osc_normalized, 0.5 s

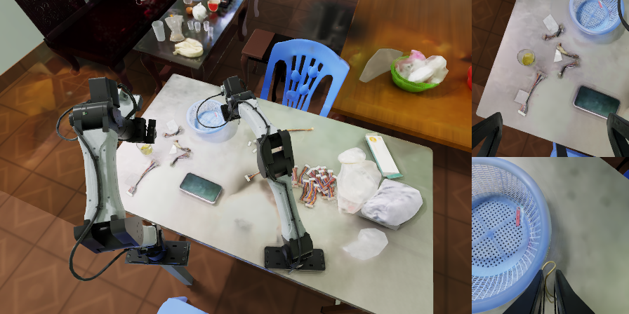R 558 11 81, 49 19 -85, 38 -92 2, 12. L 274 274 311, 49 0 -87, -1 -100 0, 98. Camera -187 -35 956, 52 2 -85, 5 -100 1

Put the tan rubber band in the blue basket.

[0.056, 0.327, -0.036, 0.055, -0.117, -0.034, 0.80, 0.000, 0.000, 0.000, 0.000, 0.000, 0.000, -1.00]
